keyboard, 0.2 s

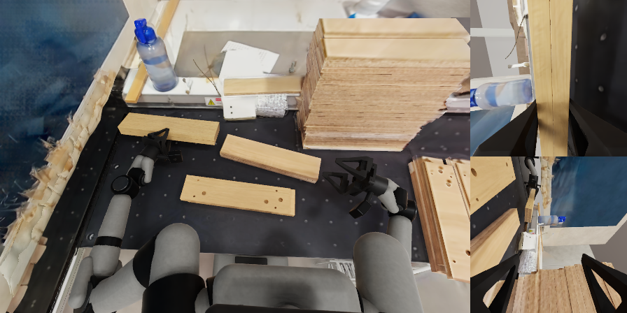R 266 553 270, -91 -5 41, 5 -100 -2, 86. L -269 648 468, 33 22 92, -3 97 -22, 37. Camera 738, -2 87 49, 100 2 0

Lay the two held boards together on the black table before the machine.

L> a4 f28 w20 x37
